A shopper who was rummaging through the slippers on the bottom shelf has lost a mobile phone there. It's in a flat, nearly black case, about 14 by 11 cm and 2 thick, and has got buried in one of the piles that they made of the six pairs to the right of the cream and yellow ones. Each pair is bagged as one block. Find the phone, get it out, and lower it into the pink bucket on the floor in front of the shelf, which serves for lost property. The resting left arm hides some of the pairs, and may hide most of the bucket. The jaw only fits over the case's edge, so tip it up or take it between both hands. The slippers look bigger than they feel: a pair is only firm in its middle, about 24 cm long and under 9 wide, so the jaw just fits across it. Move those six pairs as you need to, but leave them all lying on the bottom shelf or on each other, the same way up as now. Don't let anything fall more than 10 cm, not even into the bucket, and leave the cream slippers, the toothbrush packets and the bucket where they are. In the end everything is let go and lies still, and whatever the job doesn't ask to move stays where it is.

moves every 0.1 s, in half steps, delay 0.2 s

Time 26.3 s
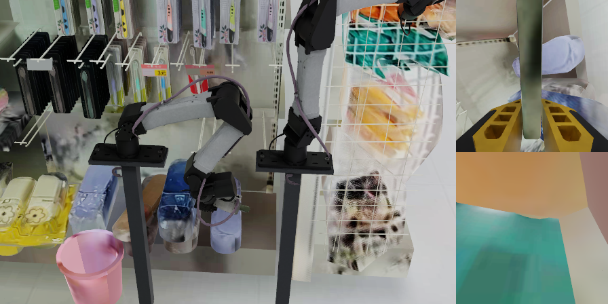C535 R618655634506553585600498495094 L490789601519576563466565432018

L470418465441506516490
L458426469441508513490
L450434474439508512490
L445452482447508508490
L446464488454510503490
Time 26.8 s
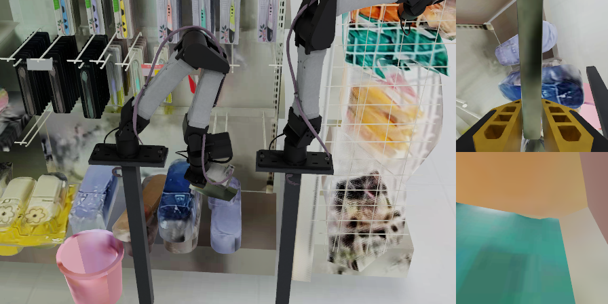C535 R618655634506553585600498495094 L478771600502593537464535414018

L441474491460510502490
L466482487468512500490
L470484494477512494490
L463482504483510493490
L447480515487506494490
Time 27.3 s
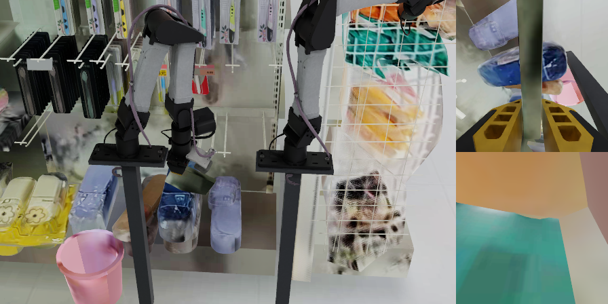C535 R618655634506553585600498495094 L462764603495598521467518407018

L464486507489510495490
L465486505490510493490
L458482508493506493490
L443480512494502491490
L465486505493508493490
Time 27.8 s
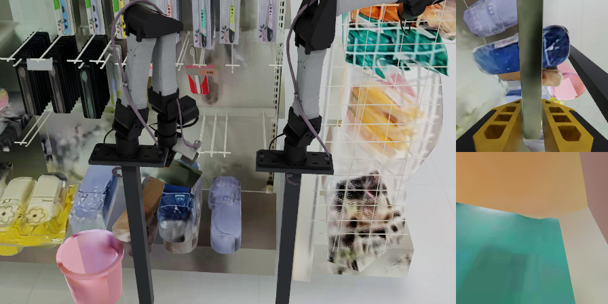C535 R618655634506553585600498495094 L451761607493598521473518405018

L463490501492508490490
L456492501493502488490
L445492504495496487490
L447494508498494484490
L448496513502492479490
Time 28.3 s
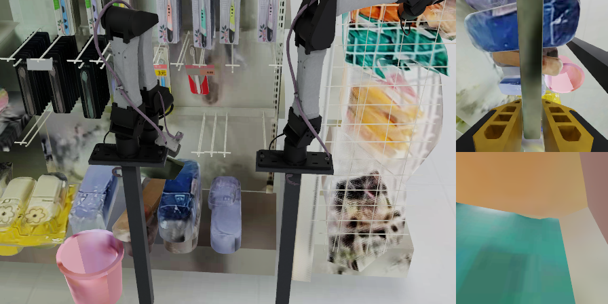C535 R618655634506553585600498495094 L435758610489597520486519403018

L462498513503496481490
L463498519507496478490
L459498521511492476490
L468498522511494476490
L467500521514494476490
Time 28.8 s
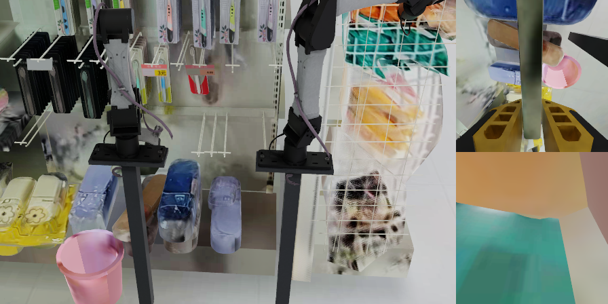C535 R618655634506553585600498495094 L419758612488597521509522403018

L457500524518490476490
L467498528519494479490
L464504524519492479490
L456512519518486476490
L463510519517490478490
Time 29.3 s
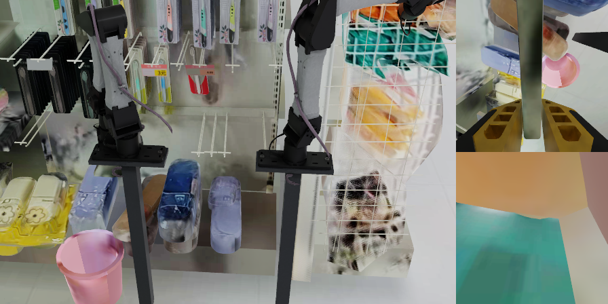C535 R618655634506553585600498495094 L407759610489597522528524407018

L463518519517488478490
L458526515518484476490
L467524516517488478490
L471532512516486480490
L473542504516482477490
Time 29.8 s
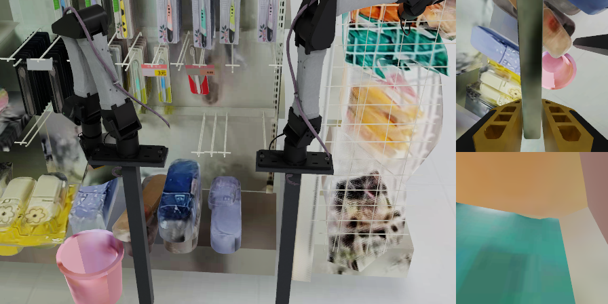C535 R618655634506553585600498495094 L396765606493598519549520415018

L481536504515484478490
L484540499515482478490
L482548498516478480490
L488544499515480481490
L493548496515478481490
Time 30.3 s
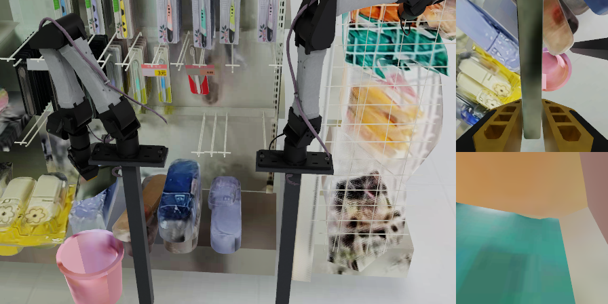C535 R618655634506553585600498495094 L389774600498599516566513426018

L494554491515474481490
L494550494514474483490
L498552492514472483490
L499558487514470483490
L499554487514472486490
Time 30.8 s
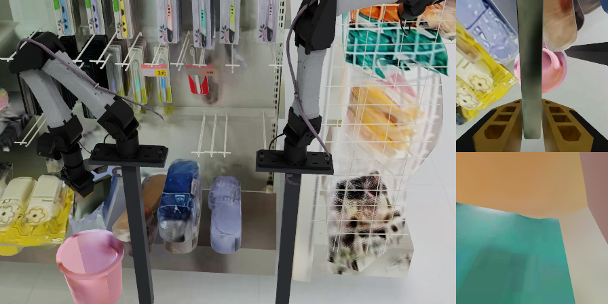C535 R618655634506553585600498495094 L386785593502599514579507439018

L503556485514470486490
L505556486513470487490
L507558486513470487490
L508538498514482490490
L506530502513484492490
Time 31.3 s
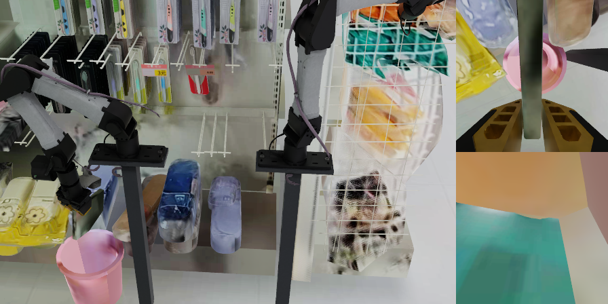C535 R618655634506553585600498495094 L384798585505599513591501458018

L504528505514486493490
L505530503514484493490
L508526503514486493490
L507522507513490495490
L505518511515492496490
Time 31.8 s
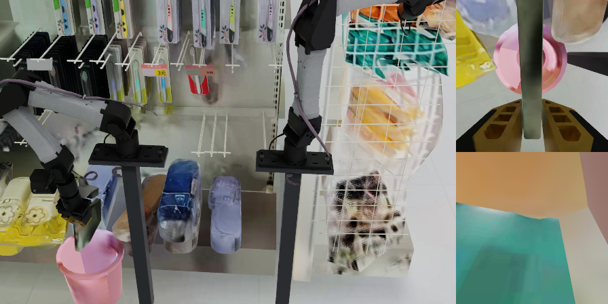C535 R618655634506553585600498495094 L385804582506599513595498468018

L505518511515492496490
L505518511515492496490
L507518512515492496490
L507512514515494496490
L508508517515496496490
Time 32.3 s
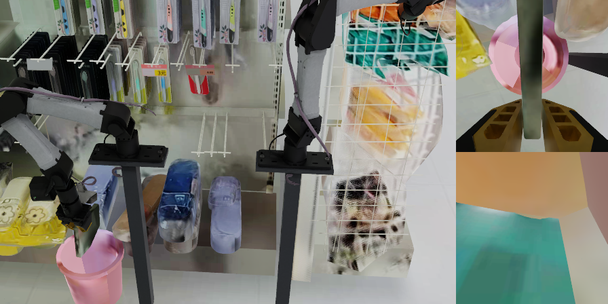C535 R618655634506553585600498495094 L384808580507599513596497473018

L505504518516498498490
L505504521516498498490
L508504520515498496490
L510502521515500496490
L505500521516500498490
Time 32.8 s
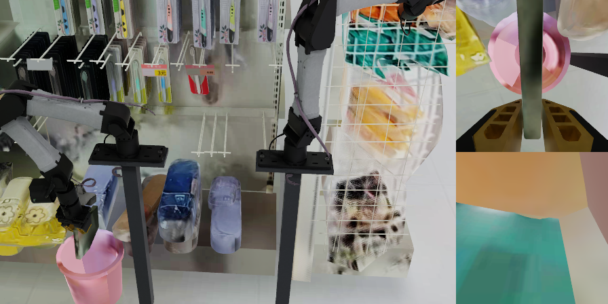C535 R618655634506553585600498495094 L384809579506599513597497474018

L505498521514500497490
L505498518511500498490
L502500511508500498490
L500500507
hold
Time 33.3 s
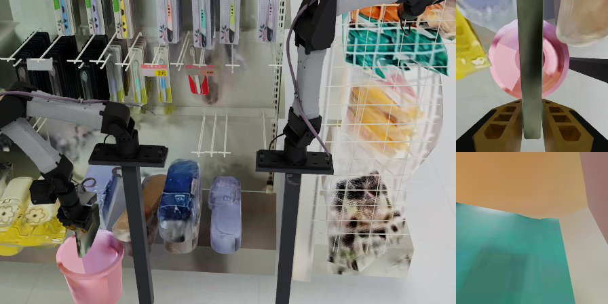C535 R618655634506553585600498495094 L385809581507598518597498475018

hold
hold
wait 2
L497530498
L493560496
L494574494499502502490
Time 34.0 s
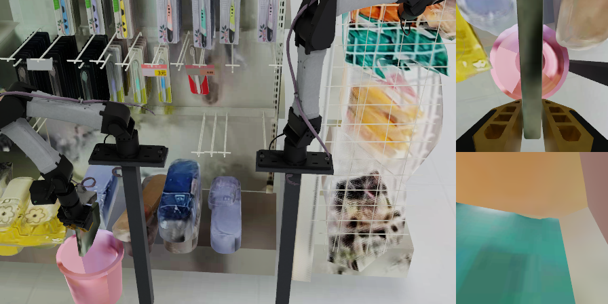C535 R618655634506553585600498495094 L384810582507598519597498475018

L499576494
L495578497
L492576497
L492576497
L495580497
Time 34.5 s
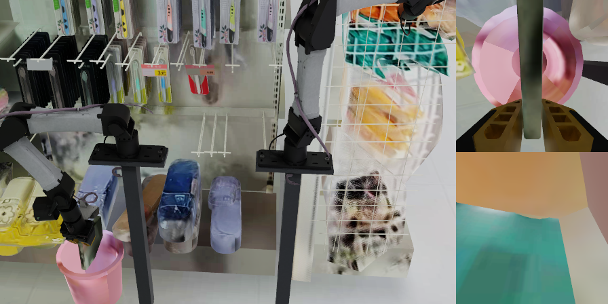C535 R618655634506553585600498495094 L385827581508598520597497475018

L497576498
L502572497
L504562498
L502554497
L499540497
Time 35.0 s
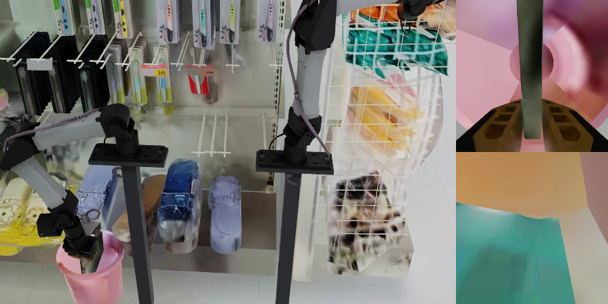C535 R618655634506553585600498495094 L384843581507598520597498475018

L498532496
L499528497
L499526497
L502522497
L502518497
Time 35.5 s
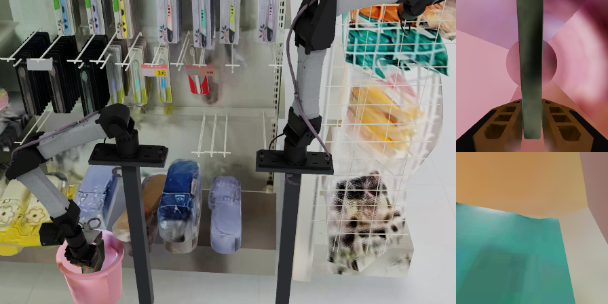C535 R618655634506553585600498495094 L384851581506598520597499475018

L502518497
L501518498
L501516498
L502510497
L502506497
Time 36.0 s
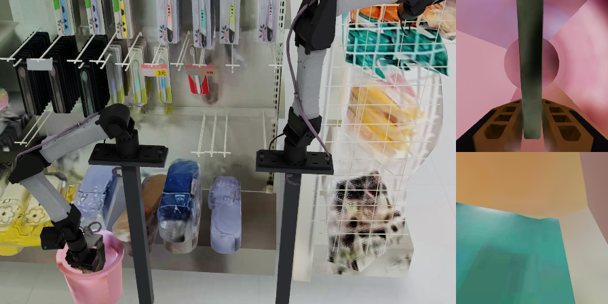C535 R618655634506553585600498495094 L384855581506598520597499475018

hold
hold
hold
hold
hold
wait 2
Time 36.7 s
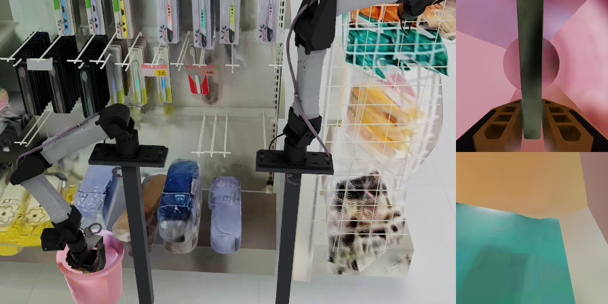C535 R618655634506553585600498495094 L384855581507598520597499475018

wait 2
L499500497497500501519
L499500497497500501519
L501500498497500501516
L499500497
L501500498
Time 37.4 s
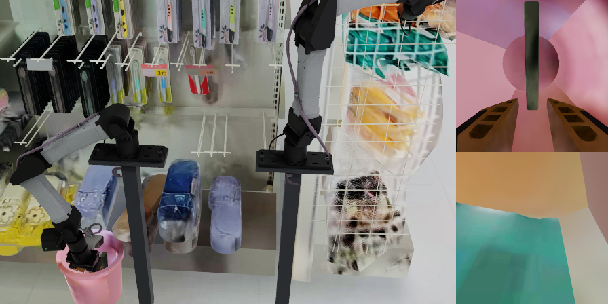C535 R618655634506553585600498495094 L384855581507598520597499474035

hold
L484476499498500503500
L467454499498500506500
L466422501
L448402501501500510500
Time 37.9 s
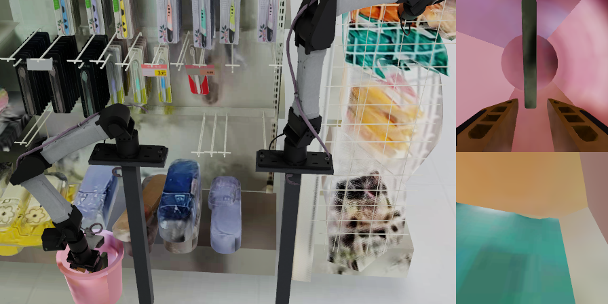C535 R618655634506553585600498495094 L387854581509598518597496474035

L451380501501500510500
L463368501500500507500
L482364502
L488364504501500503500
L499368504502498501540
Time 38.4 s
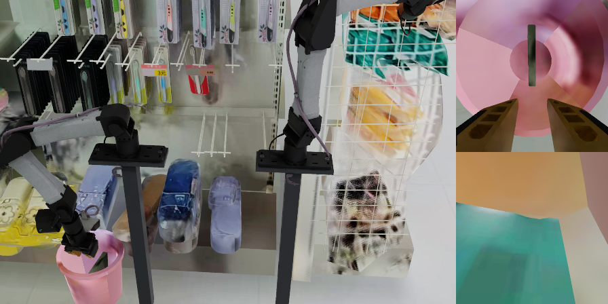C535 R618655634506553585600498495094 L384830581507598518597498474035

L507370507503496499540
L502414508503498499539
L493454507503498502520
L488484507503498502510
L493486507
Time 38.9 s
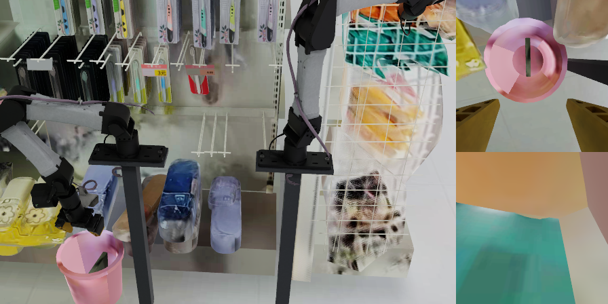C535 R618655634506553585600498495094 L386811581509598518597496475093

L488486507
L488486507
L488488507
L493492507
L498496506
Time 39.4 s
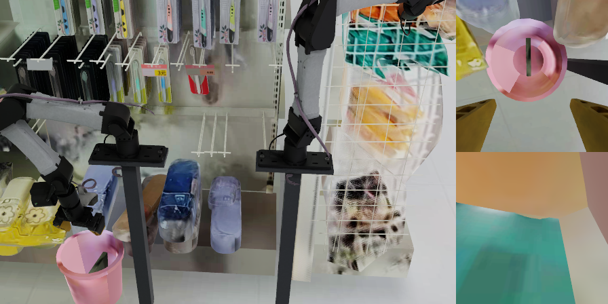C535 R618655634506553585600498495094 L385809581508598518597497475093

L502498504
hold
hold
hold
hold
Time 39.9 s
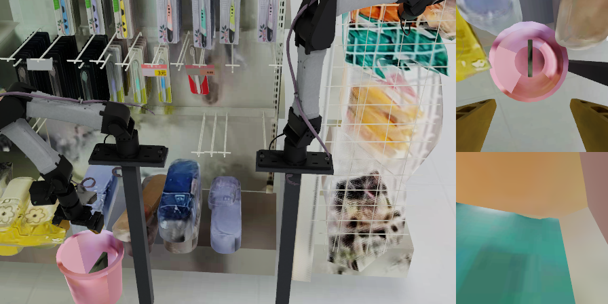C535 R618655634506553585600498495094 L385809581508598520597497476093

hold
hold
hold
hold
hold
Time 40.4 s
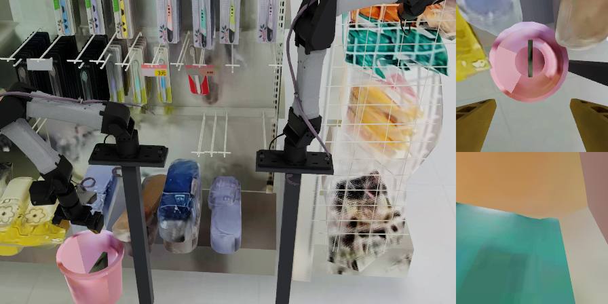C535 R618655634506553585600498495094 L385809581508598520597497476093

hold
hold
hold
hold
hold
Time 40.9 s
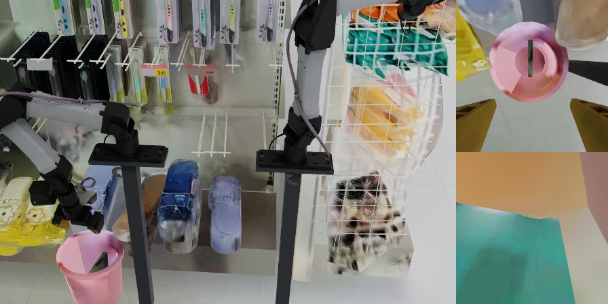C535 R618655634506553585600498495094 L385809581508598520597497476093

done
